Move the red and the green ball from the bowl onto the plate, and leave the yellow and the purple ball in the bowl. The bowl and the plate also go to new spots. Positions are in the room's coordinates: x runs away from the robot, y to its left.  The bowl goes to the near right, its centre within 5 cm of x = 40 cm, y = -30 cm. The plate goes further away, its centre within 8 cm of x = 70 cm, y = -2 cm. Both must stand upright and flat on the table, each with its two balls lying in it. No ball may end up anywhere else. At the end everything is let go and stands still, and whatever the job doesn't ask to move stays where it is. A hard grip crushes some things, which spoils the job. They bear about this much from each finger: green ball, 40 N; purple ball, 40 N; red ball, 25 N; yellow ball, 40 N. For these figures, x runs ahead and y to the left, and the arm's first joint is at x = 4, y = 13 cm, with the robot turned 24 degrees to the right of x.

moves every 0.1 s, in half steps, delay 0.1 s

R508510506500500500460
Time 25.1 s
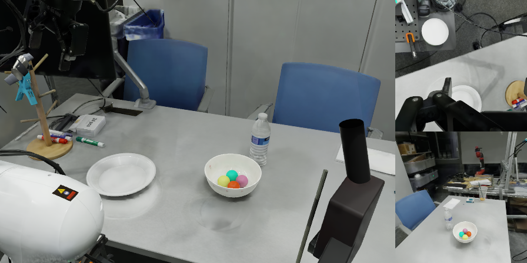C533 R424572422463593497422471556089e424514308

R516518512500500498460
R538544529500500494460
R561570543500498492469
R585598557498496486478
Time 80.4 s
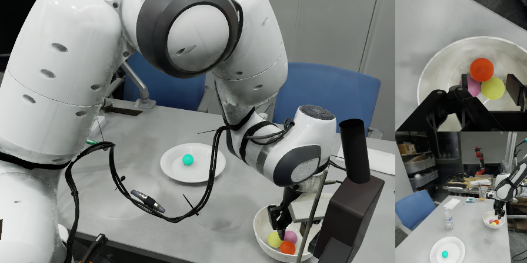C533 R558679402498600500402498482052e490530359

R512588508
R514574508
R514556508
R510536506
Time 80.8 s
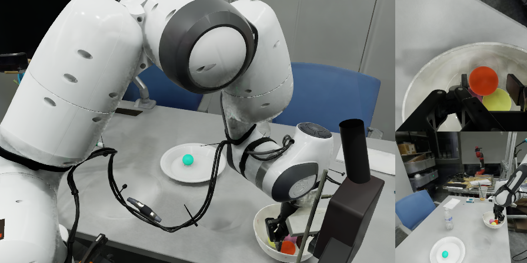C533 R558688402497600500402497483052e494535362

R502522502
R502512502
R502510502
R502510500
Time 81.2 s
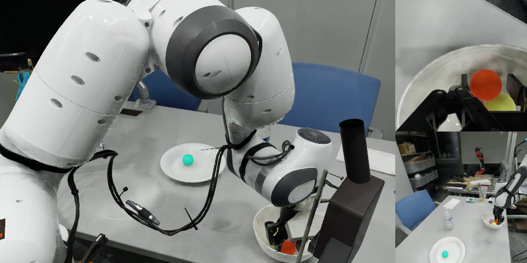C533 R558691402497600500402497483052e496537362

R502510500
R502510500
R502510500
R500508500
R498508500
hold
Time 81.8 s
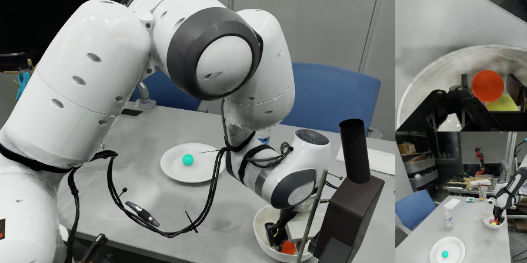C533 R558692402499600500402499482052e496538363

hold
hold
hold
hold
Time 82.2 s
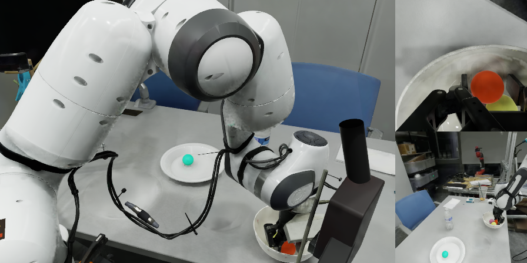C533 R558692402499600500402499482052e496538363

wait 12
R502498500500500500487
R502498500500500500487
R502498500500500500490
hold
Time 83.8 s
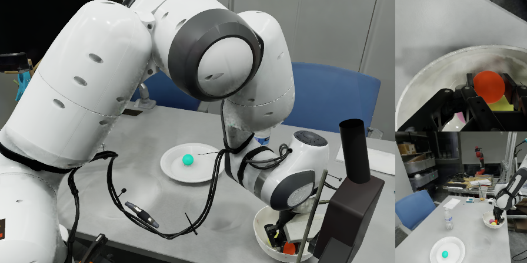C533 R558692402499600500402499482040e496538363

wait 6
R494490498
R488480494
R488452494
R484426494
R486406496
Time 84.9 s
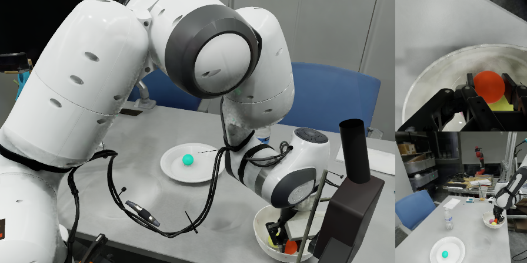C533 R559689402501600501402501483039e495536362

R488394498
R486412498
R482434498500500506500
R478464498502500508500
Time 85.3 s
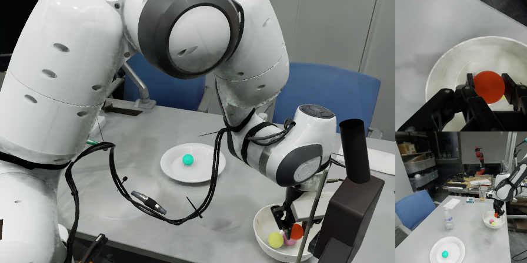C533 R561675402502600500402502483039e489529359

R476486498502500508500
R478498500502498508500
R480504500502498506500
R480502502502498506500
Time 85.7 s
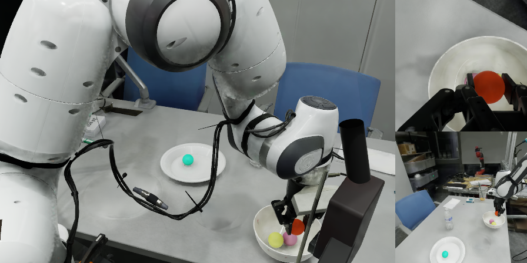C533 R560672402502600500401502483039e486527358

R482502502502498506500
R486500502
R490498500
R496496500
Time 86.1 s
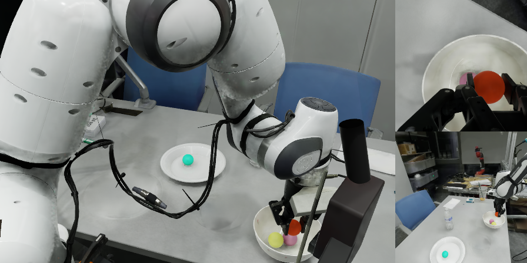C533 R559673402499600500402499482039e486527358

R498496500
hold
hold
hold
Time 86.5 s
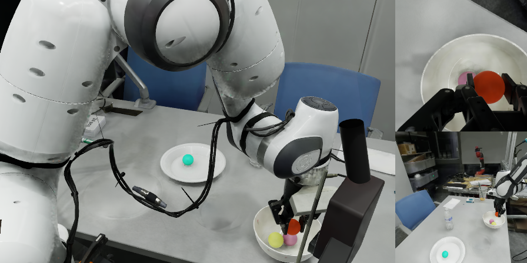C533 R558672402499600500402499482039e486526358

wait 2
R494502510
R488502520
R467502550
R451500577
R431500609
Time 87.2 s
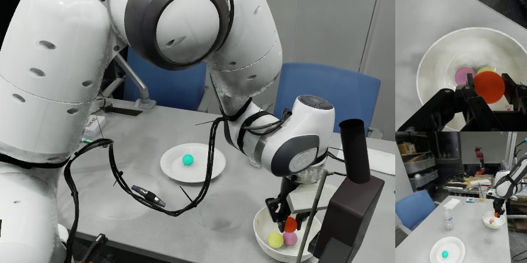C533 R556672405498600501402498481039e485526359

R416500629
R410498637
R410498637
R416500635
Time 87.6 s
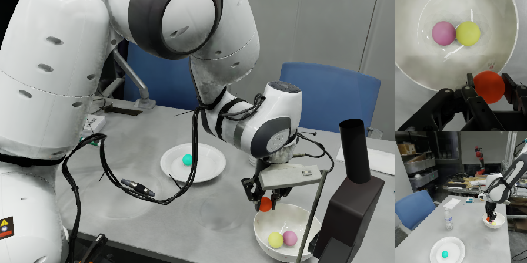C533 R542672425497600501402498480039e482526366

R422500635498504496500
R426502635496504496500
R428506639496504496500
R430512643496504496500
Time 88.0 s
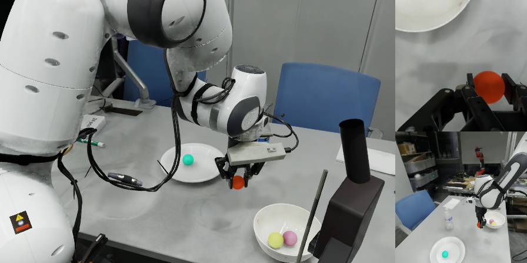C533 R525670447497600502402498481039e476527374

R430518645
R432520647
R432522649
R438538649
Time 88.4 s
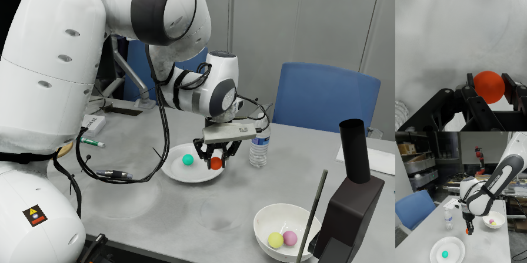C533 R511669467497600502402498481039e473531383

R444556649
R464594622496504496500
R481628596496504496500
R503640560496504494500
